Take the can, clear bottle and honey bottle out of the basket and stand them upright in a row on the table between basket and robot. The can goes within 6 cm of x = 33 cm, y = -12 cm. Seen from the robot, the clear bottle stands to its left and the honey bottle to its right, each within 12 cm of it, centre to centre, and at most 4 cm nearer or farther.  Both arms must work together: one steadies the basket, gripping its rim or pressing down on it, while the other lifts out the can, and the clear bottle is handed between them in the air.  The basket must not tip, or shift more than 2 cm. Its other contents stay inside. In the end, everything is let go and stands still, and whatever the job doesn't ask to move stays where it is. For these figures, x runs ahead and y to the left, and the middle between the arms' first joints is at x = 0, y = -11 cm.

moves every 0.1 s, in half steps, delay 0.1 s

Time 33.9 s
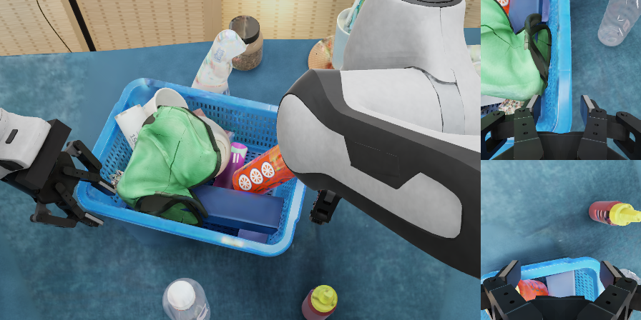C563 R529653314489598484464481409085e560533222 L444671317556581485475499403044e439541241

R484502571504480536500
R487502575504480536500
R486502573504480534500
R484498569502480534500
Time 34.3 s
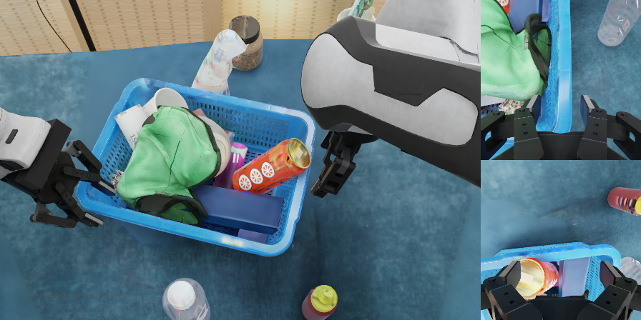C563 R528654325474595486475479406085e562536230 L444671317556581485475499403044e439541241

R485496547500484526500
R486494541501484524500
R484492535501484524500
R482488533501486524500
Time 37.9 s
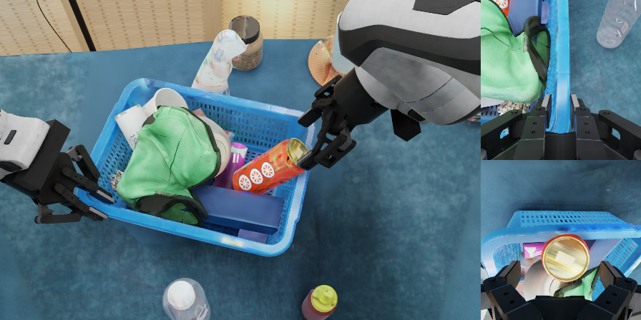C563 R522660339445582487490478403085e565545246 L444671316557581485475499403019e439541241

R483534487504502496500
R485532489504502496500
R487530489504502496500
R489526489504502496500
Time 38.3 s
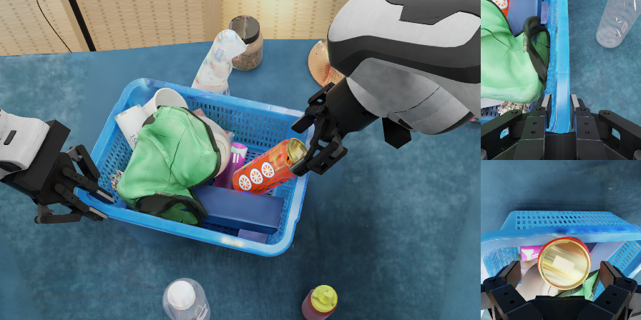C563 R520664338445582487490478403085e564546247 L444671316557581485474500403019e439541241

R488524491504502496500
R488524491504500496500
R490520491504500494500
R490520491504500494500
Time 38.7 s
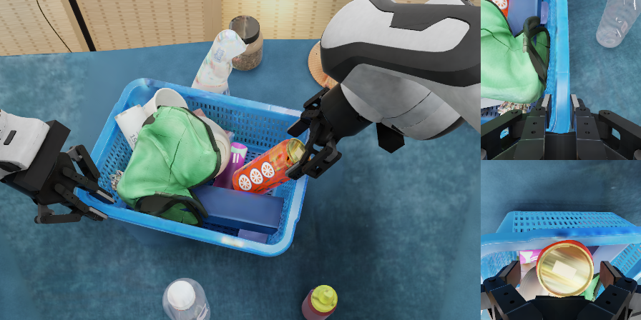C563 R518666337445582487490478403085e564547248 L444671316557581485474500403019e439541241

R492518492504502496500
R494514492504502496500
R496512492504502496500
R498510492504502496500
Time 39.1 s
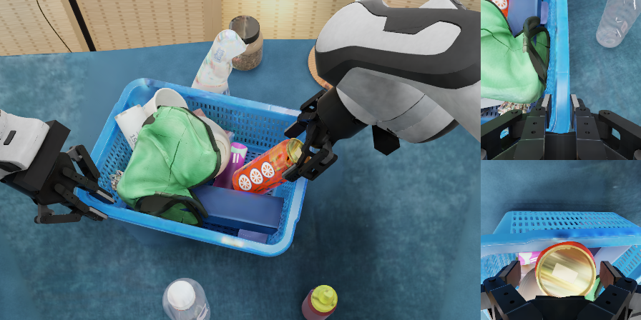C563 R517668337445582487490478403085e563547249 L444671316557581485474500403019e439541241

R498510492504502496500
R498508492504500496500
R499506490
R498502492502500496460
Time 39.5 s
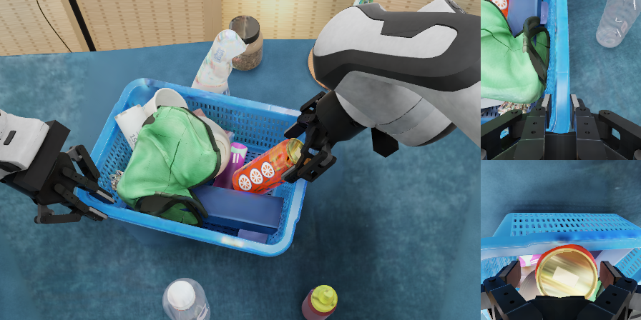C563 R517669337445583488489479403085e563547249 L444671316557581485474500403019e439541241

R500498494502500498460
R502494496502500498460
R502492496500500500460
R502492498500500500460
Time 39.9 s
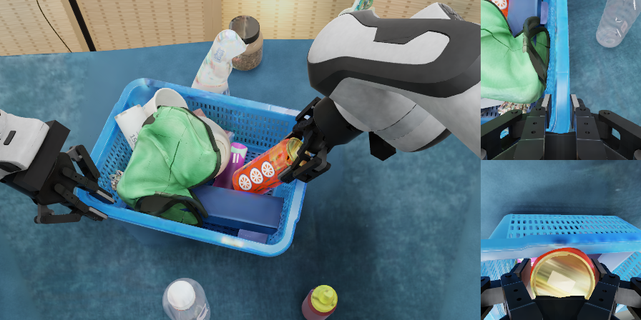C563 R517670336446584489489480403060e563547248 L444671316557581485474500403019e439541241

R502494498500500500460
R502494500500500500460
R502494500500500500460
R502494500
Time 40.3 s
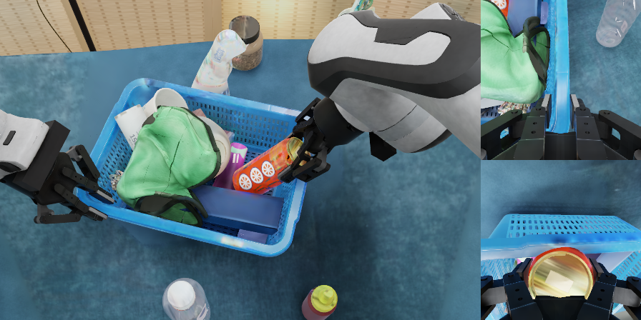C563 R517669336446584489489481403058e563547248 L444671316557581485474500404019e439541241

R502494500
R502496502
hold
hold
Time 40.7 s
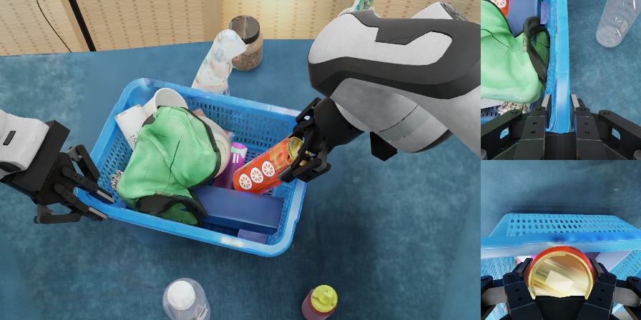C563 R517669336446584490489481402058e563546247 L444671316557581485474500404019e439541241

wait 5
R502494500
R504490500
R514472503
R522456503
R534430502
R544410505
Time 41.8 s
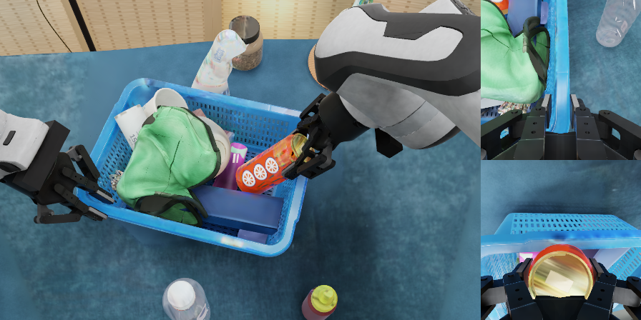C563 R519666337446583490489481402058e563545246 L444671316557581485474500404019e439541241

R546394497498504492490
R543384491497508488490
R526382473495514478490
R510384459494520470490
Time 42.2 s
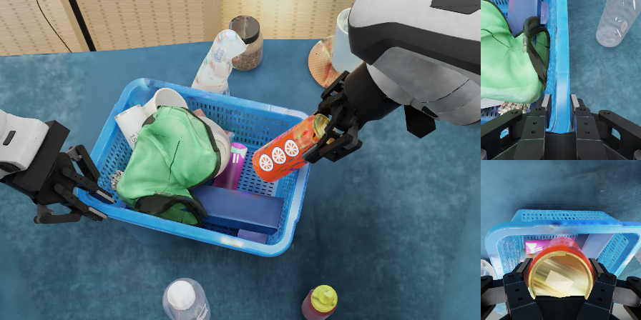C563 R525651337448585491487482403058e564540238 L444671316557581485474500404019e439541241

R494400434492526461490
R481416415493528457490
R470444400493528457490
R466466396494526460490
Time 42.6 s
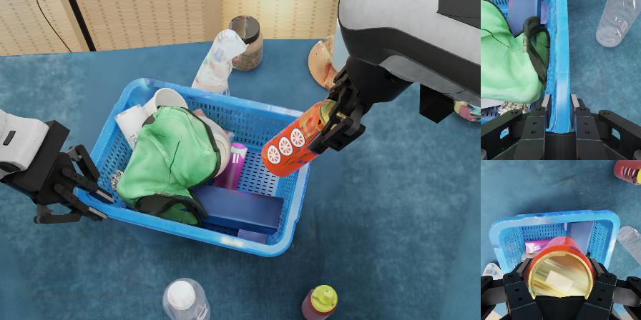C563 R525635330463593493473482405058e563534224 L444671316557581485474500404019e439541241

R470482404496524466490
R471494408498522468490
R473500412500522470490
R471502412500522468490
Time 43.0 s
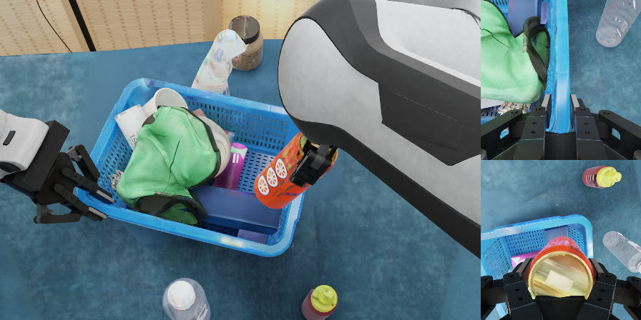C563 R519632316478597493460484410058e561531210 L444671316557581485474500404019e439541241

R480502437501516476490
R476500434501516476490
R476498430502518474490
R473498420500520470490
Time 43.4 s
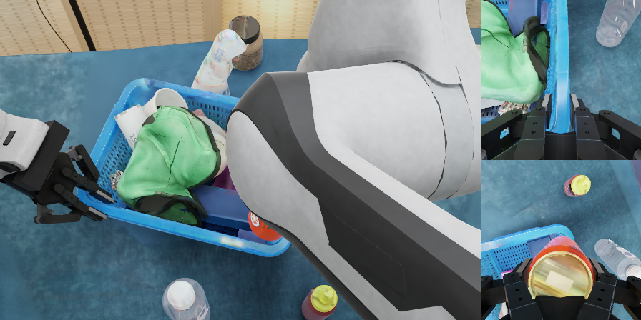C563 R514632303491599492450489414058e560530202 L444671316557581485474500404019e439541241

R478498439501514478490
R476508438503514478490
R478520439503514478490
R480526441501514478490
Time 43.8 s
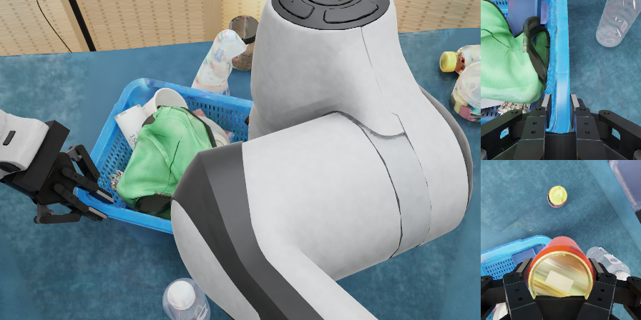C563 R510633294500600492444493418058e559530197 L444671316557581485474501404019e439541241

R479546445501510482490
R481560453503508484490
R484568461505508488490
R483580475507506490490
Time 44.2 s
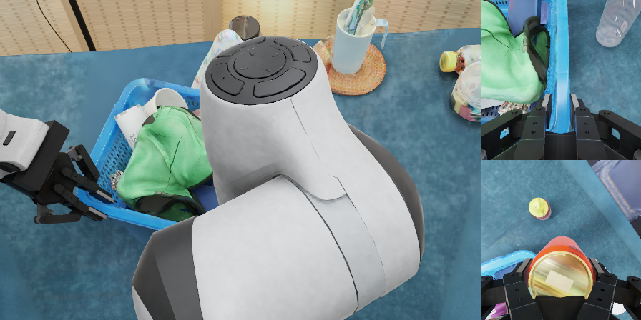C563 R508640284508599490439496421058e558530195 L444671316557581485474501404019e439541241

R483590483506504494490
R483592491504502496490
R482592497
R484582503
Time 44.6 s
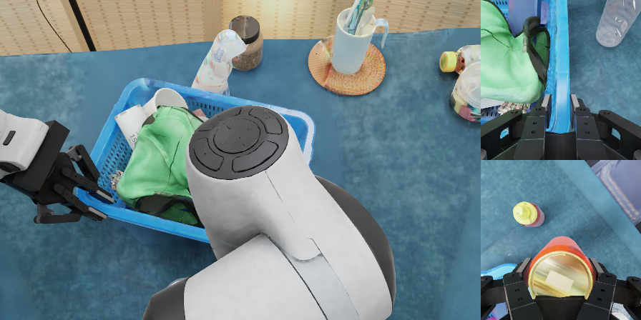C563 R507653279511599490437499422058e556530199 L444671316557581485474501404019e439541241

R482572507
R481560509
R481548509
R483540511
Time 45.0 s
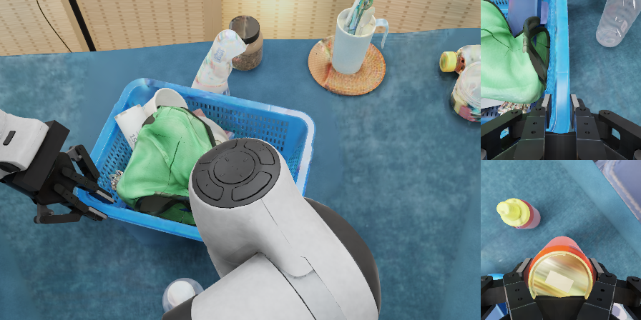C563 R507661279511599490437499422058e555530204 L444671316557581485474501404019e439541241

R483534511
R485530511
R485528509
R485528509
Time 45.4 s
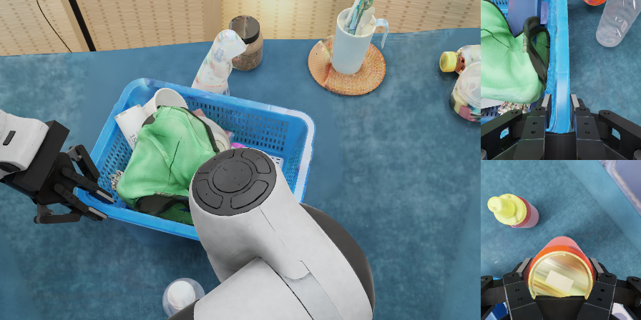C563 R507665279511599490437499422058e554531208 L444671316557581485474501404019e439541241

R485526509
R487522509
R487518509
R487514509
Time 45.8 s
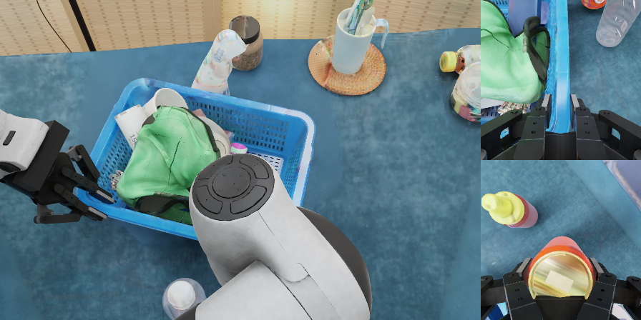C563 R507668279511599490437499422058e554531210 L444671316557581485474501404019e439541241

R487512509
R487510509
R487510509
R490508507
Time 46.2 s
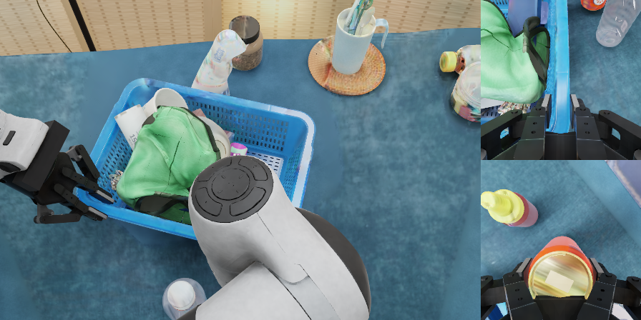C563 R506668279511599491437500422058e554531211 L444671316557581485474501404019e439541241

R492506506
R494504504
R496504504
R498504504
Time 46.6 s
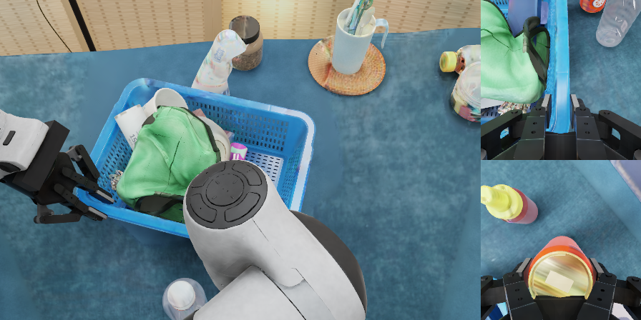C563 R505669280511599492437501422058e554532212 L444671316557581485474501404019e439541241

R498504504
R498504502500500500518 L500502502498498502525
R498504502500500500518 L500502502498498502525
R498504502498500500518 L500502502498498502524
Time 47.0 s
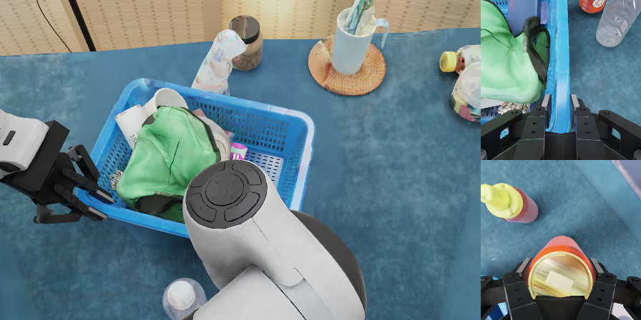C563 R505669280511599492437501422061e554532212 L444671316557581485474501403024e439541241

R500502500498500500512 L506500496496500500516
R502488498 L510488495496500498506
R502476498 L512478495
R502444496 L512448495
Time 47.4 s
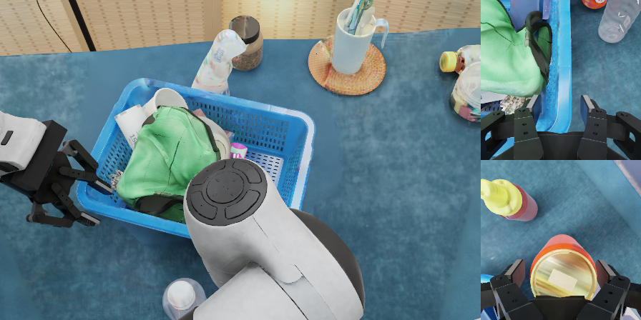C563 R504670281511599492437500422076e554532213 L443671317556582486475501403044e439541241

R504416494 L512418495
R510384493 L513382491
R517364491 L513356487
R536356494 L509352485
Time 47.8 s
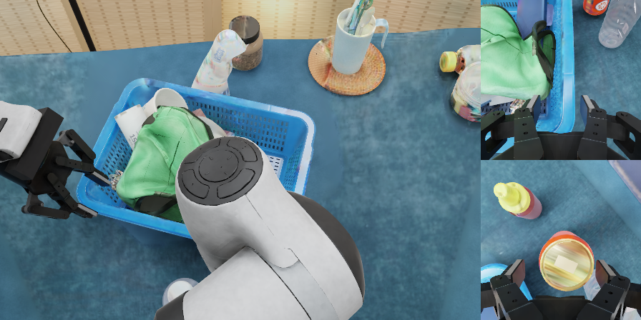C563 R504661282511599492437501423076e554531208 L443664319556582487474502403044e438539237

R556356497 L507360480
R562382498 L505396476494500498500
R556412495 L505432476494500498500
R545438491496498504500 L505460476492500498500
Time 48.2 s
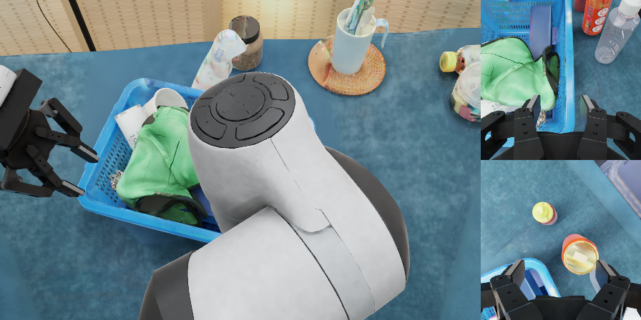C563 R511642286513599494437503423076e557530195 L443646319556582488475503403044e437534227

R533456486494496504500 L505474476492502500500
R525464483494496504500 L505478476490502499500
R519468483494496506500 L505476478492502500500
R517470483496496506500 L505476480492502498500
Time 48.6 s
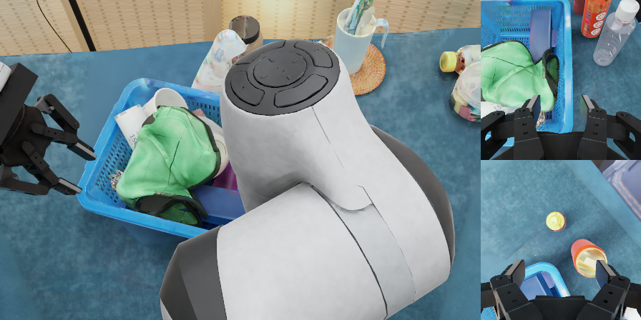C563 R516637287513599494436504423076e558530191 L443644319556582488475503403044e437534225

R515470483496496506500 L505478480492500498500
R515470483496496504500 L505478480492500498500
R515468483496496504500 L505480480492500498500
R513470483496496504500 L505480480494502498500
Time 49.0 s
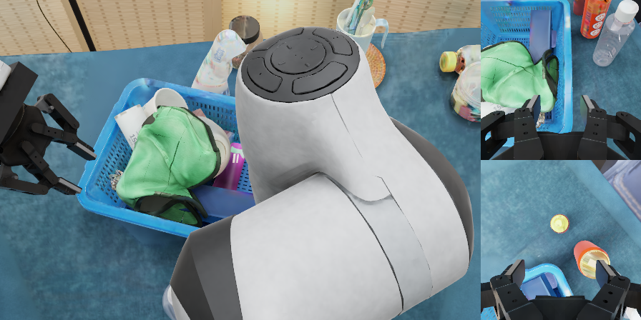C563 R518635288513599494436504423076e559530190 L444644319556582487475502403044e437534225

R509474483496496504500 L503482484
R507480480496496504500 L503486490
R503482480496496504500 L502492494
R503484480496496504500
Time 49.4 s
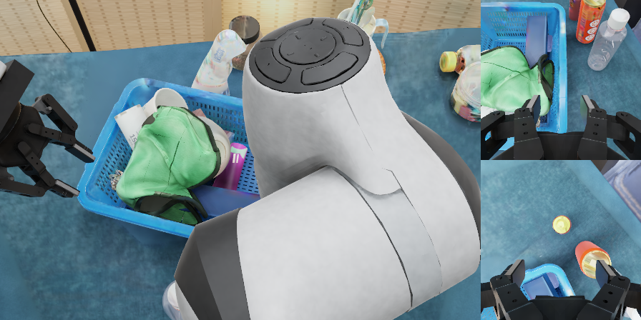C563 R519634288513599494436504423076e559530189 L444641317557581485474500403044e436533224

R503484480496496504500
R501486482496498506500 L502506500
R499490486 L502506500
R497496490 L502506500
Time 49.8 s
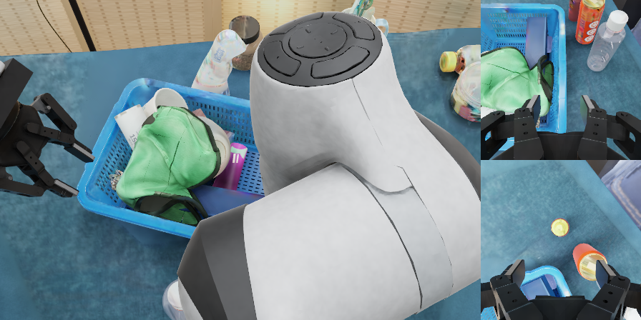C563 R520632287512599492437502422076e559530188 L444640316557581485474500403044e436533223

R496502494 L500506500
R496506494 L500504500
R498506496 L498504500
R500506498 L498504502
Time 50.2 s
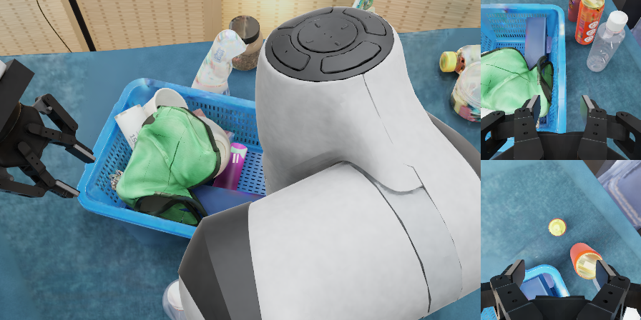C563 R520631286511599492438500422076e560531186 L444641316557581485474500403044e436533223

R502506498
R502504500
hold
hold
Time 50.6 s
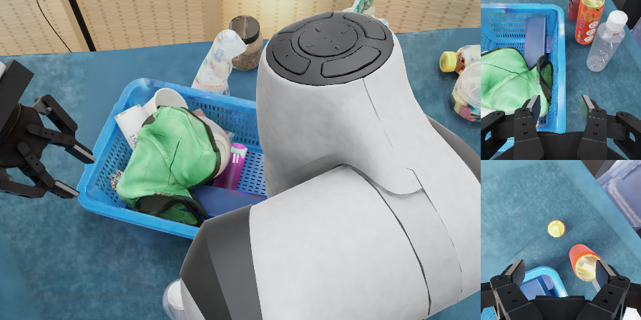C563 R520632285511599491438500422076e560531186 L444641316557581485474500403044e436533223

hold
hold
hold
hold
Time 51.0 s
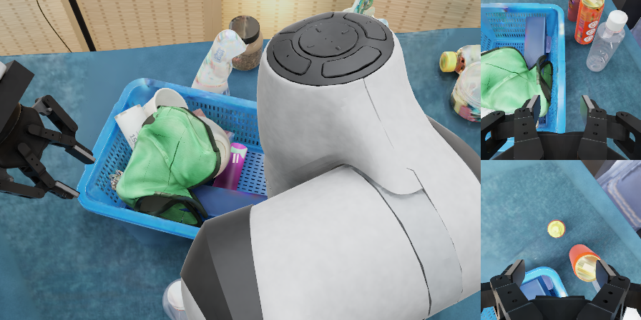C563 R520632285511599491438500422076e560531187 L444641316557581484474500403044e436533224

hold
hold
hold
hold
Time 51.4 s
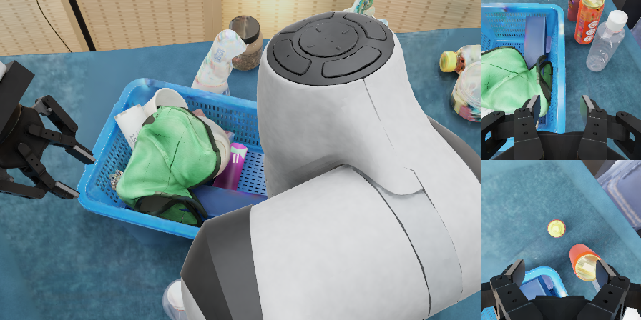C563 R520632285511599492438500422076e560531187 L444641316557581484474500403044e436533224

hold
hold
hold
hold
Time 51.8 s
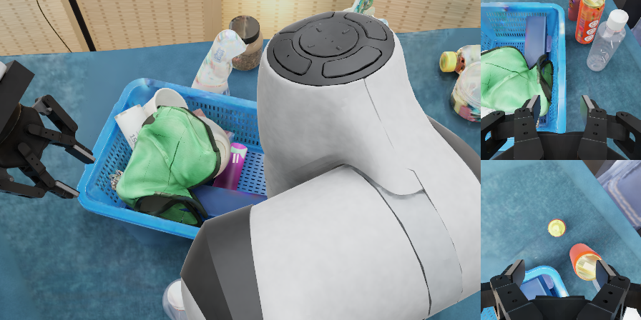C563 R520632285511599492438500422076e560531187 L444641316557581485474500403044e436533224

done
